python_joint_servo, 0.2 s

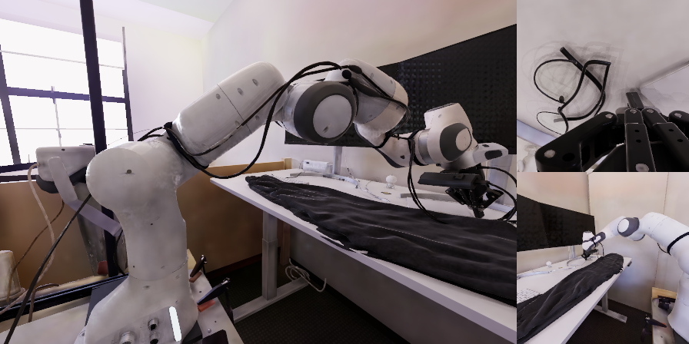R joints -28 54 17 -60 -28 138 14, 832 -297 15, 38 -24 -89, 32 94 -12, 0. Camera -40 -444 242, 53 83 -17, 84 -54 0
arm.servo_j([-0.495, 0.944, 0.290, -1.049, -0.491, 2.411, 0.239])
arm.gripper.move(0.000)

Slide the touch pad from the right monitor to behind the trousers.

arm.servo_j([-0.520, 0.873, 0.342, -1.145, -0.449, 2.345, 0.193])
